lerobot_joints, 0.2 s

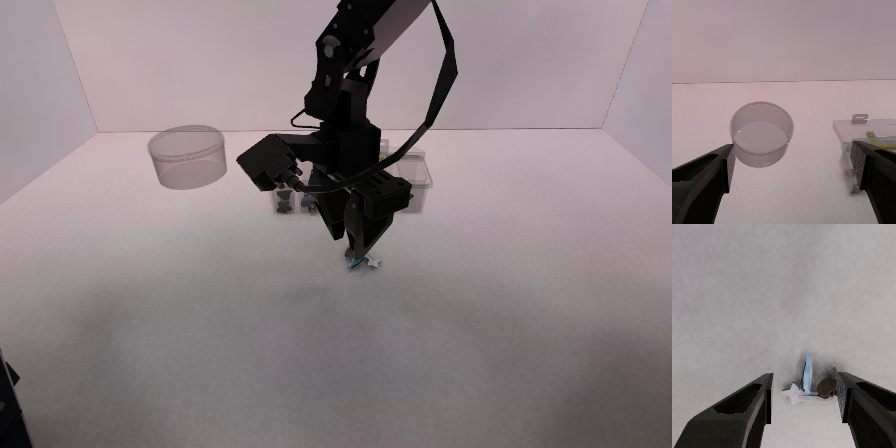R joints 48 26 19 -2 44 -72, 260 3 60, 1 1 -100, 83 55 1, 36. L joints -5 -55 61 -5 19 0, 270 268 335, 90 -12 -42, -9 -99 10, 69. Camera -101 11 337, 81 1 -59, 1 -100 -1
{"right_j1.pos": 47.6, "right_j2.pos": 26.1, "right_j3.pos": 19.2, "right_j4.pos": -2.1, "right_j5.pos": 43.7, "right_j6.pos": -72.1, "right_grip.pos": 52, "left_j1.pos": -5.0, "left_j2.pos": -55.2, "left_j3.pos": 60.6, "left_j4.pos": -5.0, "left_j5.pos": 19.2, "left_j6.pos": -0.2, "left_grip.pos": 100}

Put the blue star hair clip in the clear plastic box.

{"right_j1.pos": 47.7, "right_j2.pos": 30.9, "right_j3.pos": 19.2, "right_j4.pos": -2.3, "right_j5.pos": 39.7, "right_j6.pos": -70.7, "right_grip.pos": 47, "left_j1.pos": -5.0, "left_j2.pos": -55.2, "left_j3.pos": 60.6, "left_j4.pos": -5.0, "left_j5.pos": 19.2, "left_j6.pos": -0.2, "left_grip.pos": 100}
